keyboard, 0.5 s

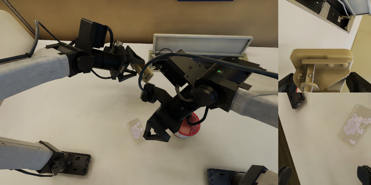R 22 408 80, -58 76 -30, 44 60 67, 71. L -27 409 299, 78 59 19, 54 -80 25, 51. Camera 566, -5 90 43, 100 5 0

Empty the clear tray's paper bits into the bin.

R> a18 f30 s5 i16 e5 l11 L> a41 f23 w4 k14 q7 j13 x41
